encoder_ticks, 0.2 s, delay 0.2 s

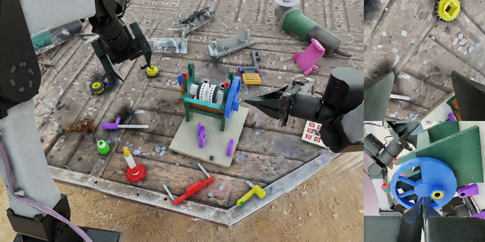R joints 11 118 39 68 -56 101, 350 -65 103, 38 92 -11, -37 4 -93, 0. L joints -4 113 93 -47 -3 -38, 444 253 100, 40 3 -92, 51 -84 20, 80. Camera -82 1 558, 61 15 -78, 15 -99 -8
2177,3389,2492,2817,1415,3198,0,1998,3337,3109,1518,2012,1621,80

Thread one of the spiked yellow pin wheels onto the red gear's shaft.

2177,3389,2492,2817,1415,3198,0,1964,3476,3241,1596,2001,1957,81
